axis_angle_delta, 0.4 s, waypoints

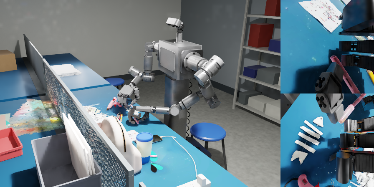R 339 -92 77, -24 8 -97, -96 -14 23, 6, tips -60 -80 124, -61 -98 122, -32 -96 99, -5 -90 65. L 348 66 14, 19 8 -98, 98 -8 18, 7, tips -57 99 110, -56 114 113, -29 128 117, -11 105 32. Camera 904 1675 855, -32 -88 -34, -94 34 0

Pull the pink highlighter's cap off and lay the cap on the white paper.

right position: -0.1 0.0 0.0; rotation: 0.07 -0.97 -0.23 0.2; gripper: 0.3; thumb: 0.0 0.1 0.1; index: 0.0 -0.1 0.1; middle: 0.0 0.1 -0.1; ring: 0.0 0.0 -0.1
left position: 0.0 0.0 -0.6; rotation: -0.76 -0.13 0.63 0.3; gripper: 1.4; thumb: 0.0 -0.1 0.2; index: 0.0 0.0 0.0; middle: -0.1 0.4 0.2; ring: 0.0 0.0 0.0
